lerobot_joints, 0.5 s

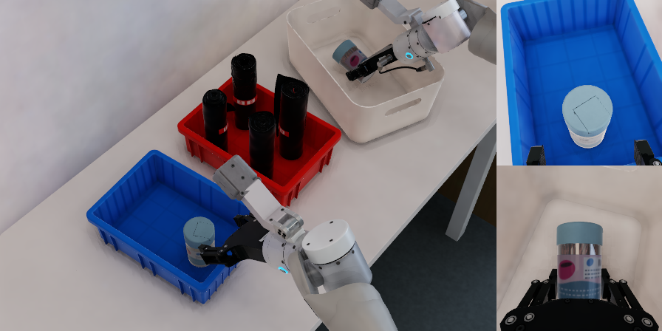R joints 57 5 -13 -29 20 45 -9, 710 -252 39, 62 -4 -79, -8 -100 -1, 44. L joints -44 50 56 -93 -84 27 38, 599 255 130, 78 -4 -63, -5 -100 0, 66. Camera 161 683 1048, 42 -47 -78, -74 -67 0
{"right_j1.pos": 56.8, "right_j2.pos": 5.0, "right_j3.pos": -12.7, "right_j4.pos": -29.0, "right_j5.pos": 20.1, "right_j6.pos": 45.1, "right_j7.pos": -8.9, "right_grip.pos": 61, "left_j1.pos": -43.6, "left_j2.pos": 49.7, "left_j3.pos": 55.6, "left_j4.pos": -92.9, "left_j5.pos": -84.5, "left_j6.pos": 27.0, "left_j7.pos": 38.0, "left_grip.pos": 91}

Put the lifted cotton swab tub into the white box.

{"right_j1.pos": 59.2, "right_j2.pos": 4.0, "right_j3.pos": -13.1, "right_j4.pos": -24.1, "right_j5.pos": 19.7, "right_j6.pos": 43.5, "right_j7.pos": -9.0, "right_grip.pos": 0, "left_j1.pos": -43.6, "left_j2.pos": 49.7, "left_j3.pos": 55.6, "left_j4.pos": -92.9, "left_j5.pos": -84.5, "left_j6.pos": 27.0, "left_j7.pos": 38.0, "left_grip.pos": 92}
